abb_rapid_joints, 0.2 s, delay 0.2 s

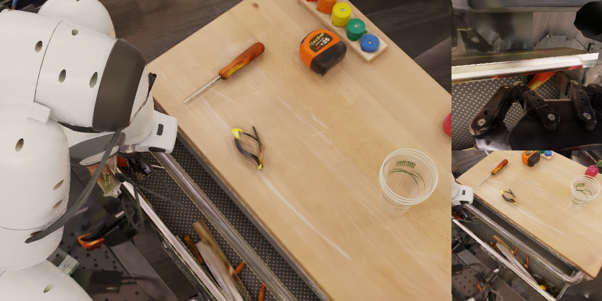R joints 17 24 25 -155 49 184 -9, 291 235 -105, -3 15 -99, 2 99 15, 55. Camera 73 -373 1231, 26 34 -90, 80 -61 0
MoveAbsJ [17.3,24.2,24.9,-155.1,48.7,183.8,-8.5], vmax, fine, tool0;
g_MoveTo 55.2;

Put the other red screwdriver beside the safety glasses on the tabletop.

MoveAbsJ [21.2,24.0,22.8,-154.6,49.5,184.1,-7.1], vmax, fine, tool0;
g_MoveTo 33.4;
